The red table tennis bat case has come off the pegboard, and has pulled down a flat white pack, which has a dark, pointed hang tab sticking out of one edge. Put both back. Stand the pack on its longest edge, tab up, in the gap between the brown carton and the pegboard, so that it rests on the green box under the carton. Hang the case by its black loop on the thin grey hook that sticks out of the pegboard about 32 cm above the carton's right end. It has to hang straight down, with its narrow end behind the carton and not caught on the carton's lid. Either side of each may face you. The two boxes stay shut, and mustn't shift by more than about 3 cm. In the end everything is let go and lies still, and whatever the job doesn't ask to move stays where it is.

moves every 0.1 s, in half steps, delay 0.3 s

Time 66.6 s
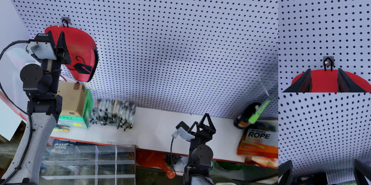C553 R572667341530494595515402489091 L432588373502463593600501499039

L477610483436506498500
L478602477439506500506
L480586474445506501500
L488558476459506501500
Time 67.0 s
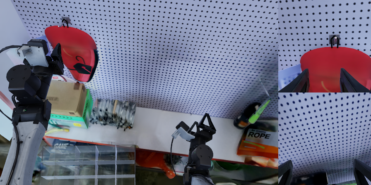C553 R572667341530494595515402489091 L427601370503489599600500497046

L491542475466506500500
L491532477472504501500
L491528479477504501500
L490524484480502503500
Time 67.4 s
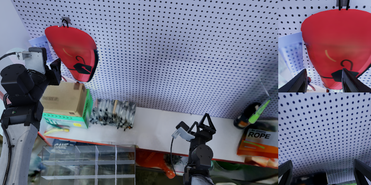C553 R572667341530494595515402489091 L424613368505514599600499495050

L493522487483502502500
L492518489486502502505
L490516493486502502505
L489518494486502502500
